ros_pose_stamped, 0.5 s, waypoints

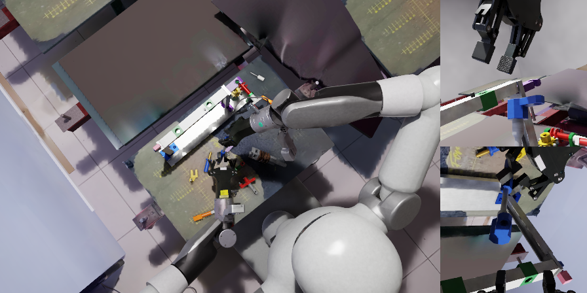R 405 -21 261, 24 55 -80, -39 81 44, 35. L 375 19 130, 79 -62 3, -59 -77 -24, 14. Camera 329 67 1302, 6 -5 -100, -63 -77 0
right_pose: {position: {x: 0.4049, y: -0.0206, z: 0.2608}, orientation: {x: -0.157, y: 0.936, z: 0.266, w: 0.170}}
right_gripper: {position: 0.0345}
left_pose: {position: {x: 0.3747, y: 0.0192, z: 0.1301}, orientation: {x: 0.625, y: -0.304, z: 0.703, w: 0.153}}
left_gripper: {position: 0.0137}

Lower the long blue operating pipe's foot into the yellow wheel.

right_pose: {position: {x: 0.3810, y: -0.0586, z: 0.2617}, orientation: {x: -0.025, y: 0.954, z: 0.259, w: 0.148}}
right_gripper: {position: 0.0346}
left_pose: {position: {x: 0.3753, y: 0.0209, z: 0.1293}, orientation: {x: 0.624, y: -0.302, z: 0.704, w: 0.153}}
left_gripper: {position: 0.0000}
